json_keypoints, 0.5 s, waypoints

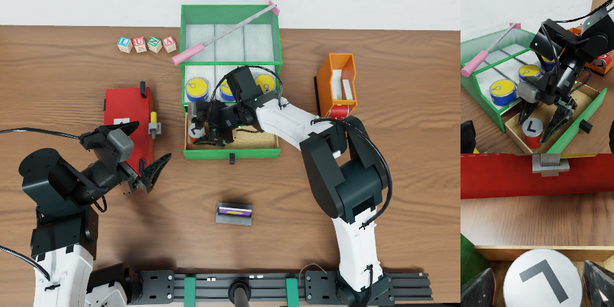R 378 110 59, -10 82 -57, 99 12 0, 61. L 280 183 236, 70 -68 -21, -70 -72 0, 94. Camera 72 39 785, 32 -2 -95, 0 -100 3
{"right": {"points": [389.7, 11.6, 127.2, 337.6, 104.6, 58.7, 418.3, 114.5, 59.0]}, "left": {"points": [195.7, 264.7, 261.0, 240.7, 142.4, 235.6, 319.6, 224.0, 236.2]}}

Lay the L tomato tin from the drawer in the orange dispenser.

{"right": {"points": [392.4, 11.8, 118.3, 340.4, 104.2, 49.0, 421.3, 114.2, 49.5]}, "left": {"points": [195.5, 264.6, 261.0, 240.5, 142.3, 235.7, 319.4, 223.9, 236.2]}}
